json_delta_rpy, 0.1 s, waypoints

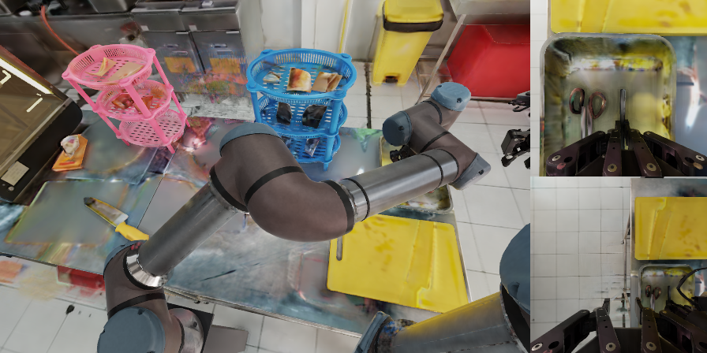R 536 -475 210, 0 0 -100, 2 100 0, 44. L 613 -289 23, 0 0 -100, 2 100 0, 9. Camera 75 -4 752, 51 20 -83, 21 -97 -11

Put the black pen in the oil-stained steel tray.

{"right": {"position": {"x": 0.3, "y": 0.1, "z": 0.5}, "rotation": {"roll": 0.0, "pitch": 0.0, "yaw": 0.2}}, "left": {"position": {"x": 0.0, "y": 0.4, "z": 3.2}, "rotation": {"roll": 0.0, "pitch": 0.0, "yaw": 0.1}, "grip": 0.50}}
